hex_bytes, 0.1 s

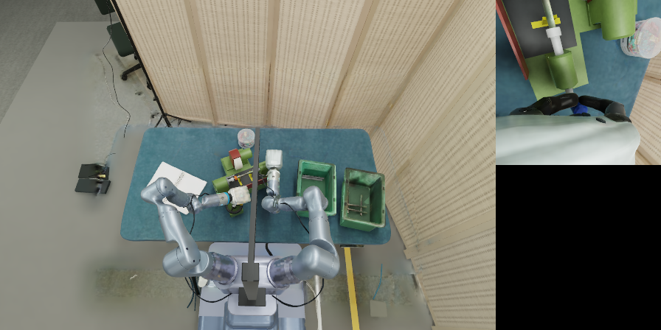R 91 1234 703, -7 94 34, -17 -34 92, 0, tips 2 108 95, -19 116 128, -26 79 87, -42 75 79, -59 69 78. L -58 1311 505, -6 100 6, 99 5 13, 17, tips 1 94 113, 21 114 143, 30 69 105, 44 68 91, 58 62 77. Camera 1407, -2 88 48, 100 2 0

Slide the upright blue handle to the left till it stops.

7FA7FC818800800800FFF8008008008008008008008008008008008008008008008197FD802800800800FFF800800800800800800800800800800800800800800800
